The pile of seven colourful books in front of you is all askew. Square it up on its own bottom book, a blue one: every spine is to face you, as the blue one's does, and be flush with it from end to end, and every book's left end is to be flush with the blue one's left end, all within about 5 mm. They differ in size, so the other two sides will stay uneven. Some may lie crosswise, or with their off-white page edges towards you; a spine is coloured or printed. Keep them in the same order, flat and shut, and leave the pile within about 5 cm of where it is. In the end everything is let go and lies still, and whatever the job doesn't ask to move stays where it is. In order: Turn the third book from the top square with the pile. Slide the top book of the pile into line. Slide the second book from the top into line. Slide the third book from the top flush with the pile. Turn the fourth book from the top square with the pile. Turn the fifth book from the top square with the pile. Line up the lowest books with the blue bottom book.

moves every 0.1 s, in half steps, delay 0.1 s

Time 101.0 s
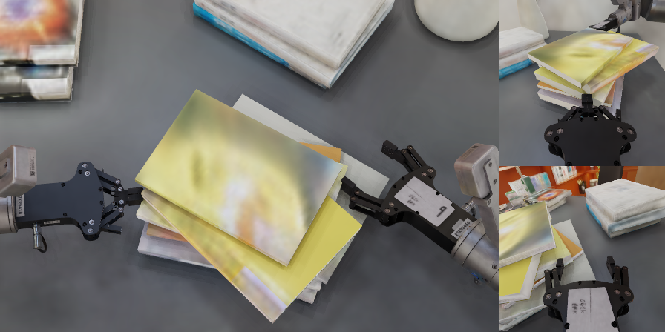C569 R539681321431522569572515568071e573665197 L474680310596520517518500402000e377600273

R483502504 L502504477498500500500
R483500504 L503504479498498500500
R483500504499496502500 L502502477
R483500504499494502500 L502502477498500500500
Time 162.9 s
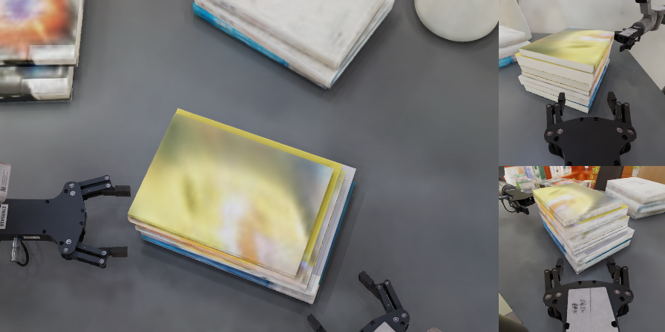C569 R529683281439522576578499563071e568650153 L469683303599514503504495400069e376607271

L499502496
hold
hold
hold
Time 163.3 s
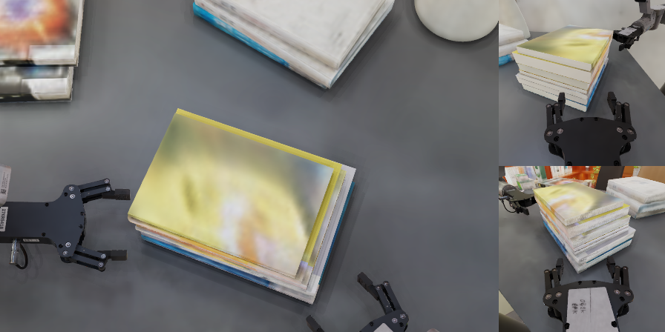C569 R529683280439522576578500563071e568650153 L469684302599514502503495400069e376607271

hold
R512500516500498500460
R524502531500496498460
R534502547499496496460
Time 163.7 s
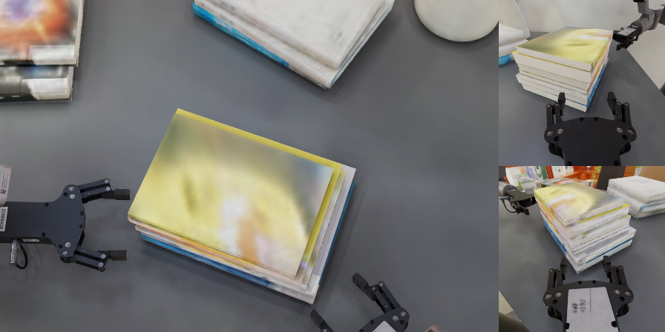C569 R530684282438522575577500564050e569651155 L469684302599514502503495400069e376607271

R532502554497496497460
R533502564497494497472
R534502570499494496489
R522498548
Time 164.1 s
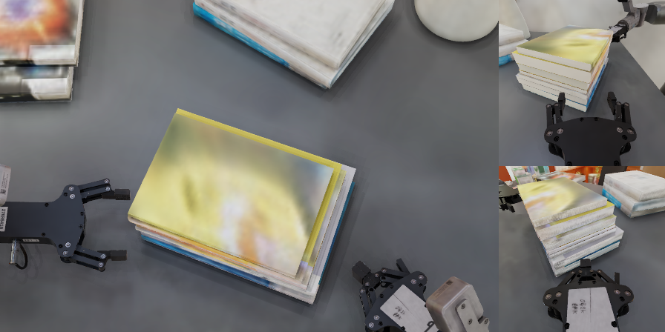C569 R536685292435526571574500567000e574656166 L469684302599514502503495400069e376607271

R518498549500498498500
R519504561497494497500
R520498557
R519500559499496496500
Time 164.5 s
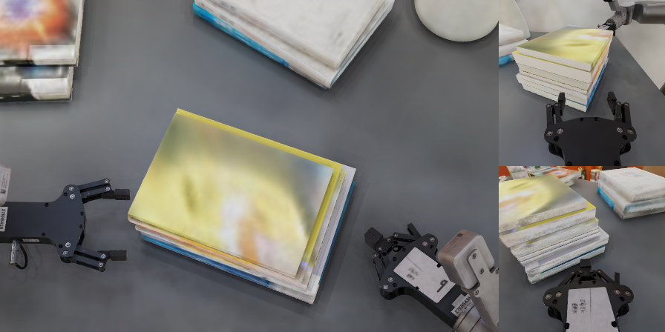C569 R540686302433529569572500570000e578660178 L469684302599514502503495400069e376607271

R518508565497494497500
R517500560
R511502559500496498500
R507508562497494497500
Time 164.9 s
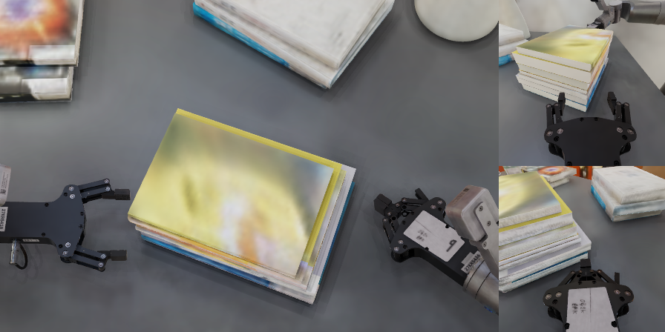C569 R543688313432531566569499572000e580661191 L469684302599514502503495400069e376607271

R506500550
R496500540498496499500
R488506536
R488502536500496498500
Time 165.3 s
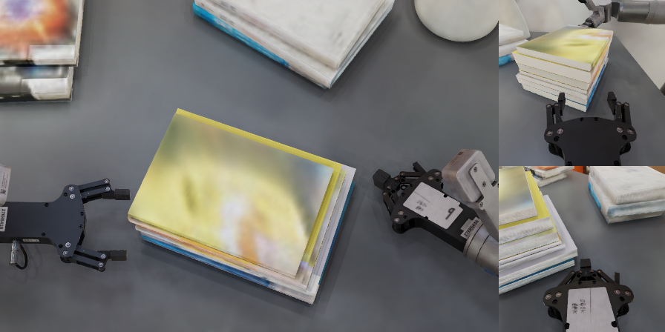C569 R544690322430534563567500574000e580662201 L469684302599514502503495400069e376607271

R492502527
R490498517
R484500510
R484500508500498500500
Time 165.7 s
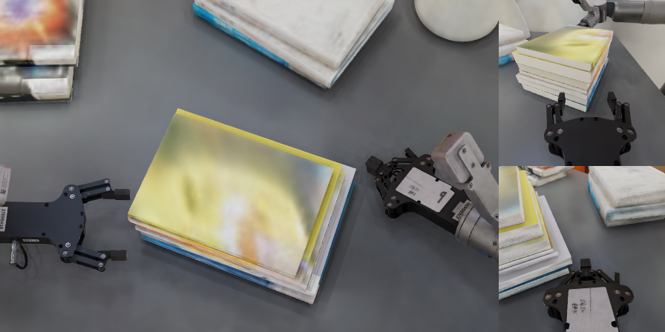C569 R542691326430535562566500575000e580662206 L469684302599514502503495400069e376607271

R483500506
R485498506
R483500506
R487498505
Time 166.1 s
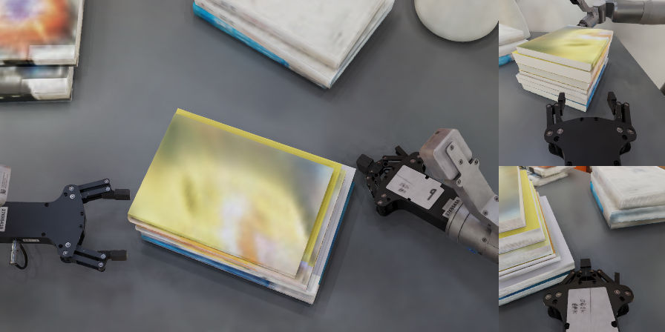C569 R539691327429535561565500576000e579662207 L469684302599514502503495400069e376607271

R493498504
R499498502
R499498502
R499498502
R499498502
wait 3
R498498499
R495498497
R495500495
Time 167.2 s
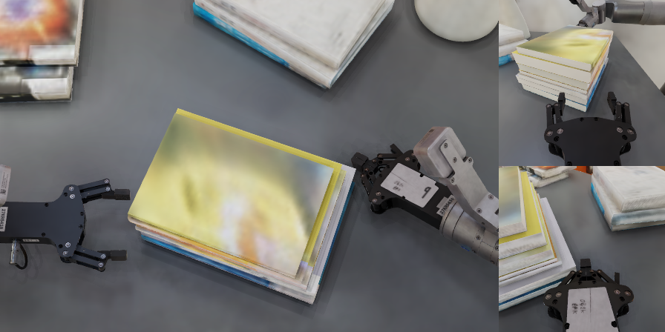C569 R538691327429535561565500576000e578662208 L469684302599514502503495400069e376607271

R497502495
R498502492
R498502492
R500502494
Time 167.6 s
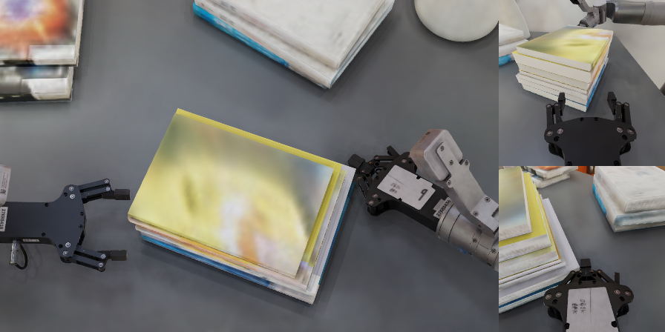C569 R537691326429535561565499576000e578663207 L469684302599514502503495400069e376607271

R500502492
R498502490
R498504490
R498504490
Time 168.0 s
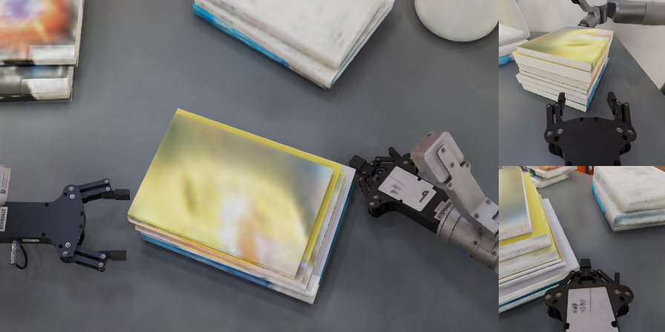C569 R537690326430535562566499575000e578663206 L469684302599514502503495400069e376607271

R496504491
R496504491
R496504493
R496504493
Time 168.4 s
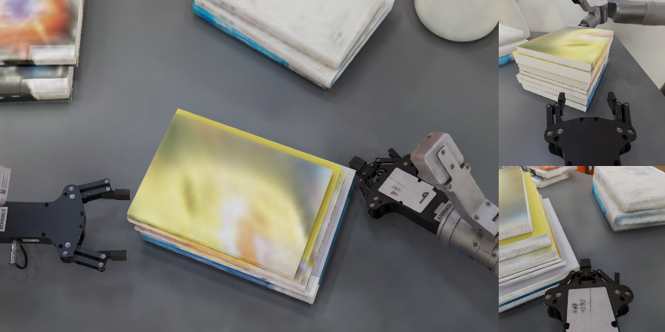C569 R537690325430535562566499575000e578663206 L469684302599514502503495400069e376607271

R496504493
R496504493
R496504493
R496504493
R497504495
R502502500
R506500507
R519494501498500499500
R530486495500504500500
R542480487502510500540
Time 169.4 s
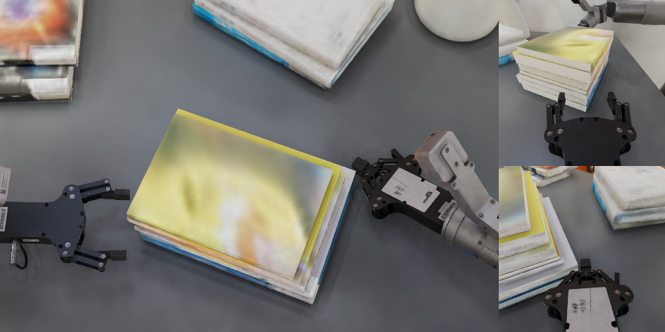C569 R539690325429535561565500576000e579662205 L469684302599514502503495400069e376607271

R543478481502514501540
R538474480502516501540
R536474479502516501540
R530476480502514501529
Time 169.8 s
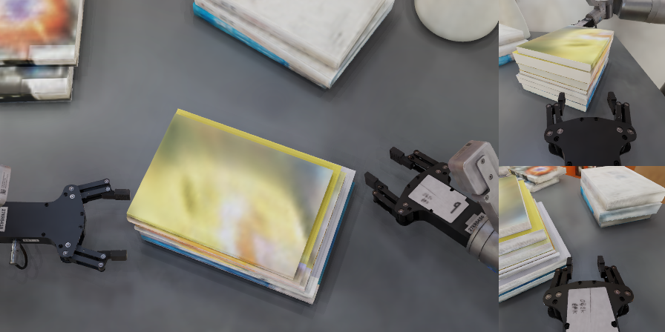C569 R546685322435534568572500569048e580662198 L469684302599514502503495400069e376607271

R527480483500514502516
R514488490500508500500
R505496497
hold
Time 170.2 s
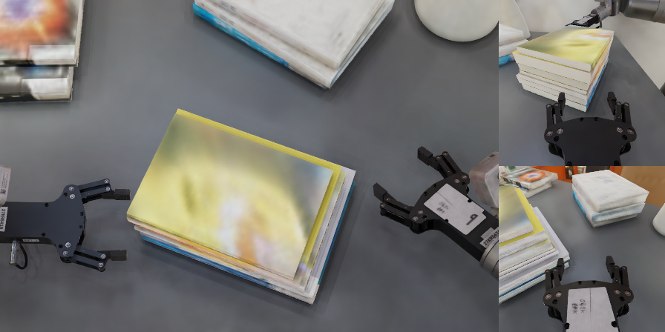C569 R550681319440533573577500564069e580662192 L469684302599514502503495400069e376607271

R504500501
R504500501
hold
hold
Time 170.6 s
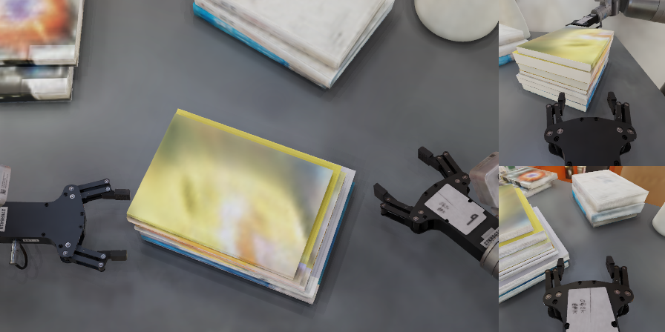C569 R550681319440533573577500564069e580662192 L469684302599514502503495400069e376607271

hold
hold
hold
hold
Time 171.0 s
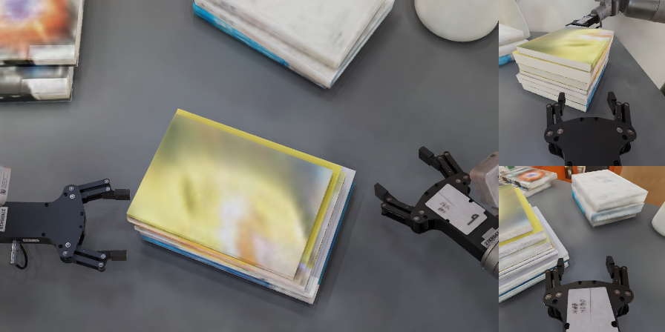C569 R550682319440533573577500564069e580662192 L469684302599514502503495400069e376607271

hold
hold
hold
hold
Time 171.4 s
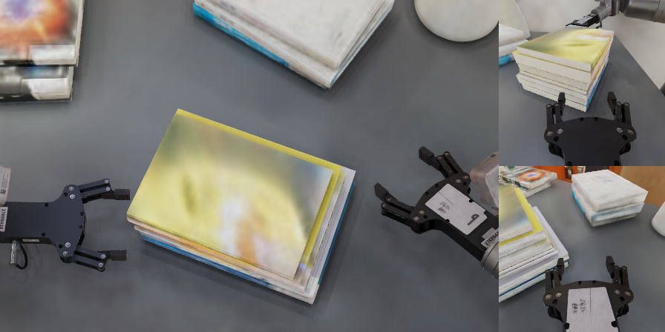C569 R550682319440533573577500564069e580662192 L469684302599514502503495400069e376607271

done
